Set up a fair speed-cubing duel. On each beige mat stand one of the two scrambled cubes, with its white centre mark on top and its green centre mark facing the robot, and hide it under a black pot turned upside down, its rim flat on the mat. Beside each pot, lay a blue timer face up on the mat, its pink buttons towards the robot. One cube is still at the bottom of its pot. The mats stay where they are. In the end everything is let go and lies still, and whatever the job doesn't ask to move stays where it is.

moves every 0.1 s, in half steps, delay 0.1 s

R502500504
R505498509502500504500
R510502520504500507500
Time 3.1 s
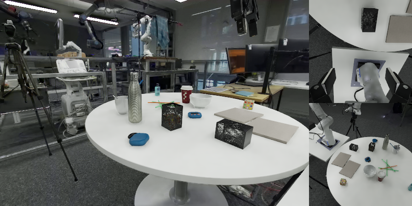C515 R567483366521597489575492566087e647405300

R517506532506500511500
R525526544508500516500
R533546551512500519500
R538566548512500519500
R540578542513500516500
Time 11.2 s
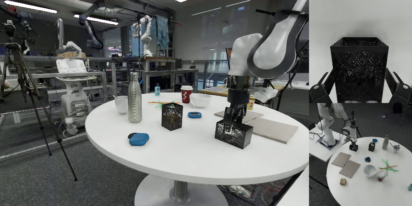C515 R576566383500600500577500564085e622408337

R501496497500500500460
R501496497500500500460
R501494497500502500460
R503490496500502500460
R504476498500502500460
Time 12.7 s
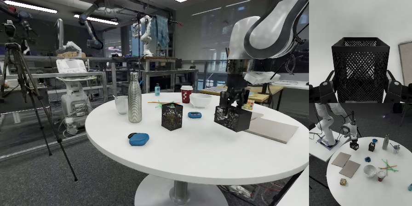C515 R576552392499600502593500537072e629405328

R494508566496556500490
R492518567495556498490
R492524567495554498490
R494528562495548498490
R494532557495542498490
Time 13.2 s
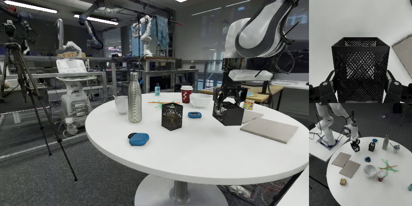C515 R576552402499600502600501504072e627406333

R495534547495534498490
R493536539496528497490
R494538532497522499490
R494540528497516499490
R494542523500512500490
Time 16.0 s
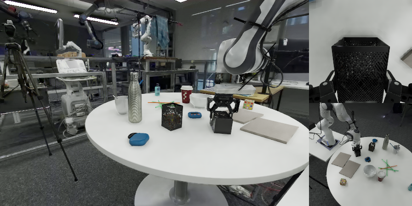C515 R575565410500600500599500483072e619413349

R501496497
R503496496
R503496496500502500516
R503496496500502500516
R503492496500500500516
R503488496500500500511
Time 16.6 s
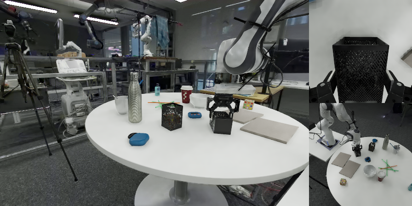C515 R575565411500600501598500483085e619413348

R503476496
R505466493
R506448490
R507432487
R504422495
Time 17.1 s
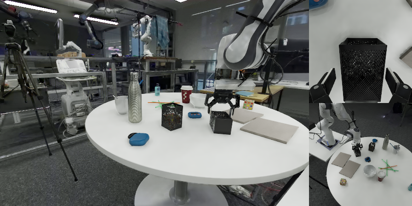C515 R574559412499600502598501483087e621411345

R501420502
R490434523495498498500
R478452545495496498500
R467474567495494498500
R461494581495492498500
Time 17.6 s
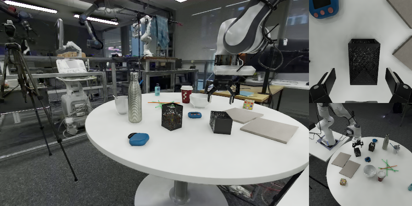C515 R573546416499600503598501482087e624409340

R458514589495490498500
R457530594495490498500
R456542597494490497500
R457550599492490497500
R457554596494490497500
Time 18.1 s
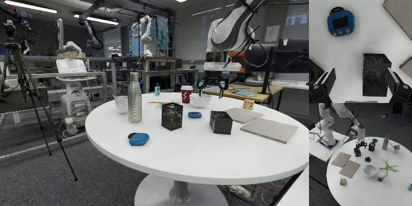C515 R566545431499600503599502485087e620413348

R459558591494490497500
R463558577494490497500
R469556566494490497500
R477552552494490497500
R482548543494492497500
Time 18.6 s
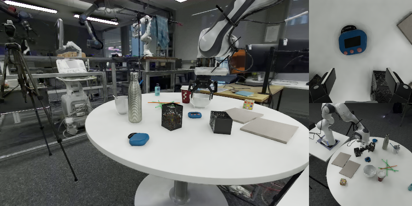C515 R560551443498600502599502488087e615420359

R486546534495492496500
R488546529495492496500
R490548525495492496500
R491548522496494497500
R493544517496494497500
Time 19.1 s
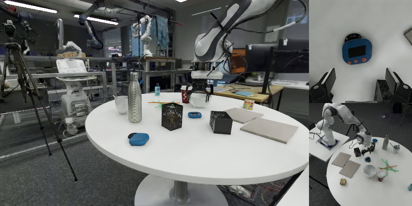C515 R558556448499600502599501489087e613425363

R494542514496494497500
R494540514496494497500
R494540514496494497500
R496538513496494497500
R497538511496494497500
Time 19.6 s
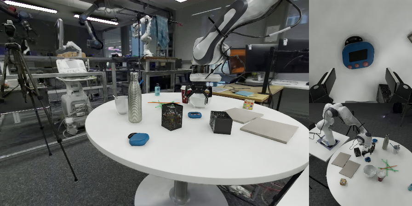C515 R558559449499600501599501489087e611427366

R497538511497494499500
R498534510497494499500
R497530508499494498500
R496526509499494498500
R496524509499494498500
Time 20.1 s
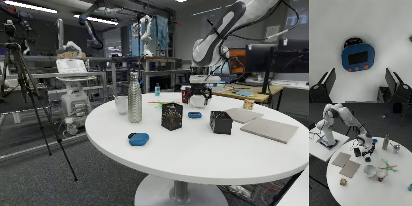C515 R558561449499600501599501489087e611429367

R496524509499494498500
R497526506499494498500
R497524506
R496518505
R495508503
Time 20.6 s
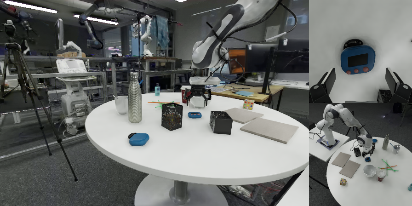C515 R558564450500600500600500491087e610430368

R496500502
R497496499
R499494498
R501496497
R503496496
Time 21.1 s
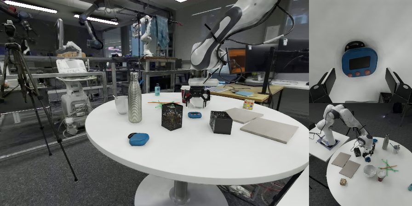C515 R557564451501600500600500492087e609432369

R503496496
R503496496
R502496495
R502496495
R502496495
R502500495
R502506495
R502514495
R500524496
R500532496
R498540496
R497544499
R497544499
R496536500
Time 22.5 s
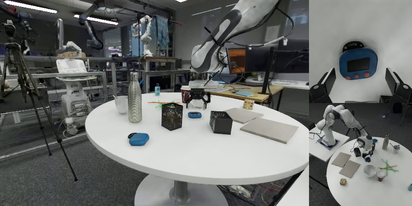C515 R558568450500600500600500492087e608433370

R496534502
R495530503
R495532503
R495526503
R495526503
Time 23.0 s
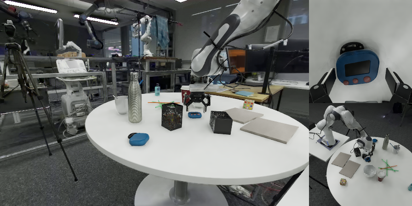C515 R558572450500600500600500492087e608434371

R493526504
R493522504
R494520505
R494516505
R494516505
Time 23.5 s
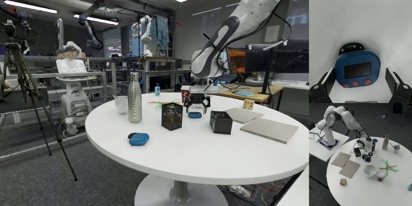C515 R558573450500600500600500492087e607435371

R494514505
R494514505
R494514505
R494510505
R496506505
R497502504
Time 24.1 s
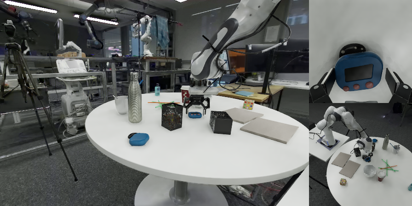C515 R557575450500600500600500492087e607437372

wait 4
R501498497
R501498497
R501498497
R501498497
R503498496
R504498498498500501460
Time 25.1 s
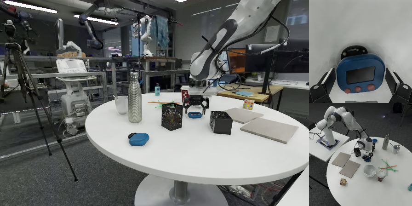C515 R557575450500600500600500492087e606437372

R504496498498500501460
R504496498498500501460
R504498498500500500460
R504494498500500500460
R504488498500498500460
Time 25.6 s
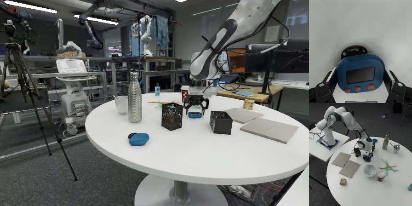C515 R557575451500600500600500491078e607437372

R504474498
R504462498
R511444499
R521432496
R546432497497496499490
R568438496497492499490
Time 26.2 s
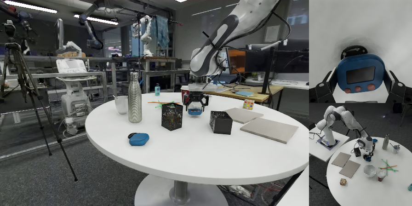C515 R557568453499600502600501491078e609434371

R589452499496490500490
R602464497496490500490
R606474497496488500490
R604478496497488499490
R599480496497488499490
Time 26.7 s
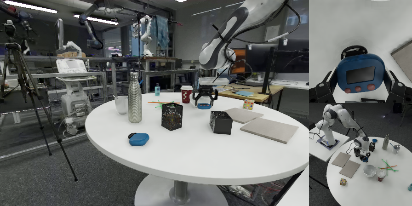C515 R574563456500600501600500497078e615429369

R597480497497488499490
R597482500498488501490
R597482500500488500490
R596484502500488500490
R596486502501486502490
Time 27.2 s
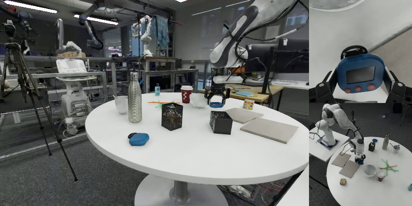C515 R592562458501600499600499502078e622426369

R594488503501486502490
R595490505501488502490
R593490506501488502490
R591492507502488504490
R590494508504488503490
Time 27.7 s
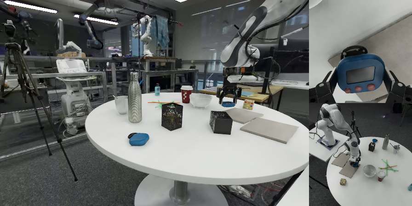C515 R610562461501600498600500509078e629425370

R590496510504488503490
R588498509503488501490
R583500509503488501490
R572504508503488501490
R560508507503490501490
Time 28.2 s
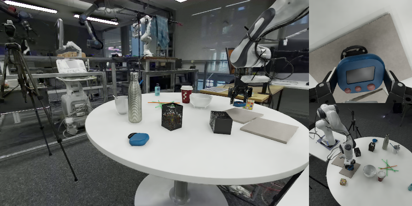C515 R627562463500600499599500515078e634425371

R544514507503492501490
R533518508503492501490
R524524508503494501490
R520528508501494502490
R515530508
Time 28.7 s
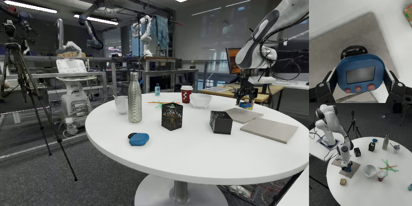C515 R634564463501600499598500518078e637426372

R514532509
R508526512
R505524513
R503522514
R501522515
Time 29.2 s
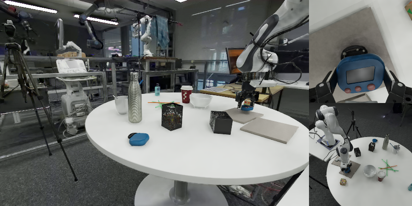C515 R636568463500600498598500518078e638428374

R501518515
R501518515
R501518515
R501514515
R501510515
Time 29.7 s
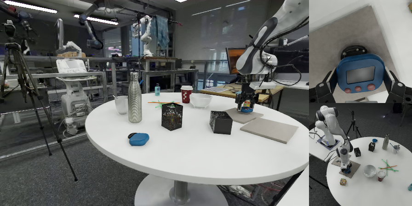C515 R636571463501600498598500519078e638429375

R501506515
R501504515
R500504513
R497504508
R496504505
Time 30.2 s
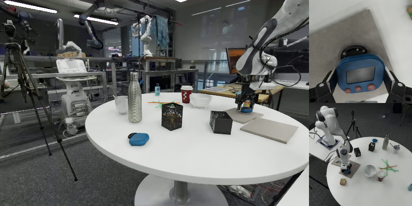C515 R636572464500600499598500519078e638430376

R496502500
hold
hold
hold
hold
R501498497500500500514
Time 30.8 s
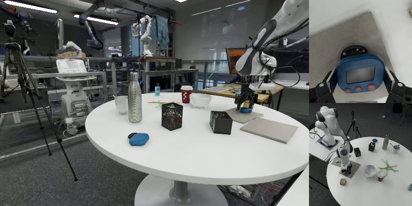C515 R636572465500600499598500520078e638431377

R501498497500500500509
R499494498500500500509
R499490498500500500505
R499476498
R499464498
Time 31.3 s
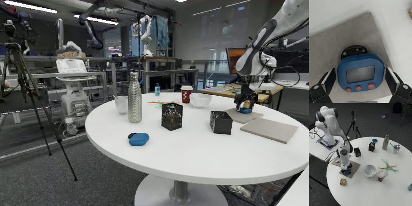C515 R636572465500600500598500520087e638430376

R500444496
R501428493
R506418495497506499500
R512412496497512499500
R525420510496526500500
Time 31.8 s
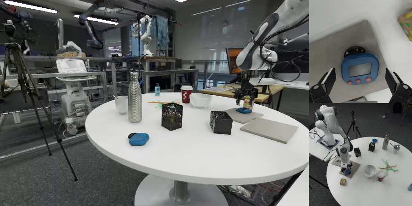C515 R636562468499600502598500519087e639427373

R537430519496538500500
R549446533495548498500
R553458542495552498500
R553472547495556498500
R553482554495556498500
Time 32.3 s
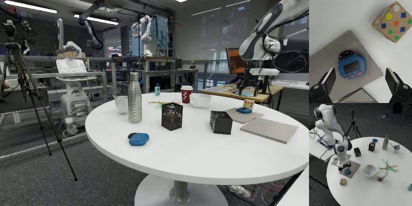C515 R644551474499600502600501493087e640425372

R550496553495554498500
R548504554493552499500
R540508547493546499500
R535510542495540498500
R527510535495534498500
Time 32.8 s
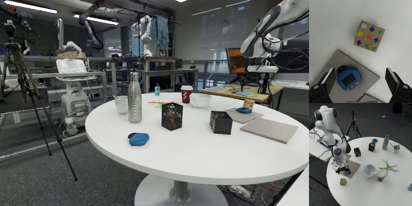C515 R652549484499600502594502465087e641430376

R524510528495530498500
R522510525495528498500
R521510523495526498500
R520512521495526498500
R519514519495524498500
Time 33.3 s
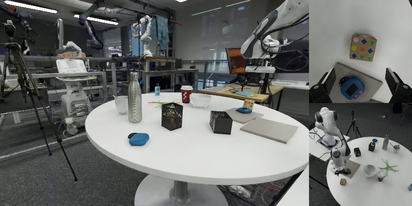C515 R656550489499600503587503452087e642434380

R515512515492518497500
R513514511492516497500
R512514510495516498500
R512516510495516498500
R510514506495512498500
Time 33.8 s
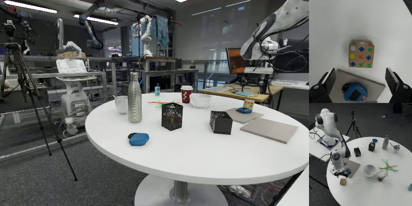C515 R658552491499600502583502445087e642437382

R509512504495512498500
R509512504495512498500
R505508502495510498500
R504506500494508497500
R503504496494506497500
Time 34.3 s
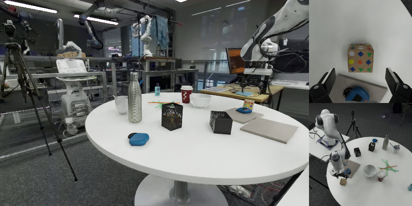C515 R659554493499600503581503442087e643439383

R502502495494506497500
R502502495494504497500
R502502495494504497500
R503502496496504497500
hold
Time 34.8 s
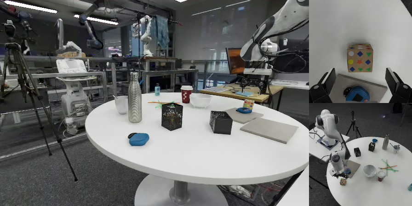C515 R660554493499600501580501440087e642440384

hold
hold
hold
hold
hold
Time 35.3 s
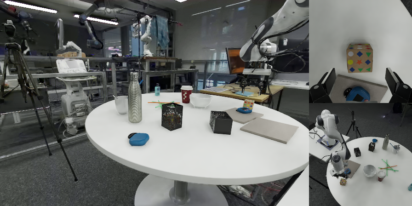C515 R660554492500600500580500439087e642440384

R502504499
R500508500
R500520500
R500532500
R500538500
R500540504
R500538509
R498534510
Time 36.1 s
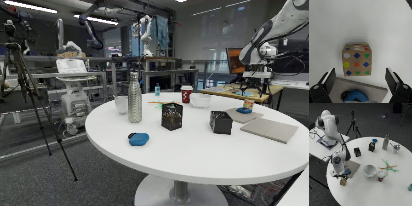C515 R660560491500600498580499439087e642443386

R497534511
R495530512
R495524512
R495520512
R495520512
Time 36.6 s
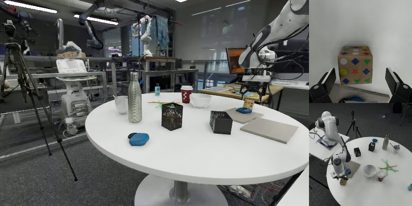C515 R660565491501600498580498440087e642445387

R493520513
R493518513
R493518513
R492516511
R492512511
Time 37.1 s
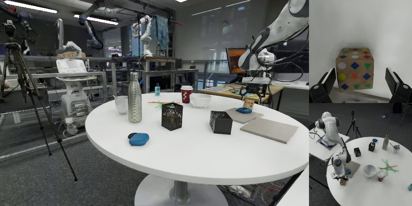C515 R661568491501600498580498440087e642447388

R492508511
R492506511
R492504511
R492504511
R493504508
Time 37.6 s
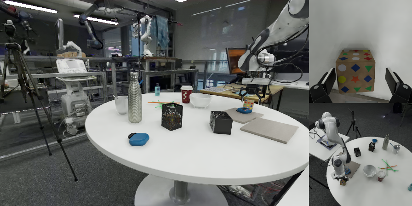C515 R660568492501600499580499440087e642447388

R496502505
hold
hold
hold
hold
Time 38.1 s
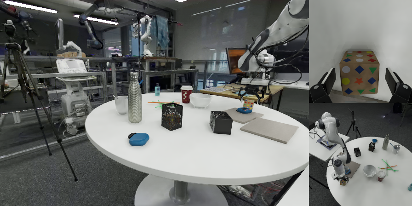C515 R660569493500600500579500439087e642447388

hold
hold
hold
hold
hold
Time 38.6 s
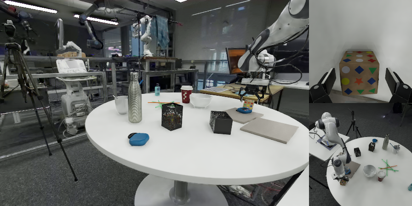C515 R660569493500600500580501440087e642447388

R501498497499500498460
R501498497499500498460
R501498497499500498460
R501498497499500498460
R501494497499500498460
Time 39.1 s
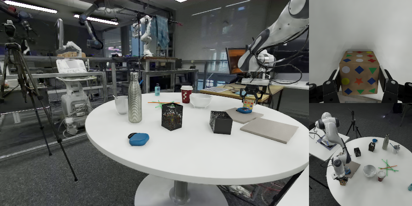C515 R660569493500600500580501440057e642447388

R501490497497500499460
R501478497497500499460
R500464496497500499460
R502446490
R502430483497502499490
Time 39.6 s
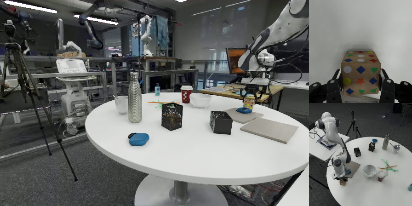C515 R659567493499600501580501440056e642446387

R508430460497506499490
R516436435497512499490
R520452408495518498490
R521464392495522498490
R518474387497524499490
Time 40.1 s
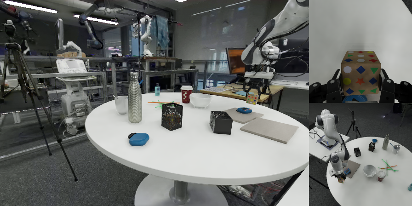C515 R662558486499600500577501436056e642437382

R517482385499524498490
R517486385502526499490
R517488385502526499490
R516490386502526499490
R516490388502526499490
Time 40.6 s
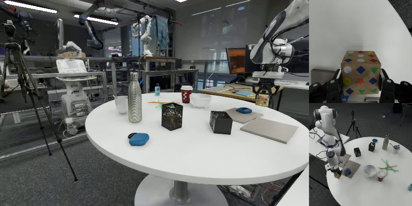C515 R667557469500600499568500427056e642427373

R515492393502526499490
R513496399502524499490
R510498414503522501490
R507502427503520501490
R506502445503516501490
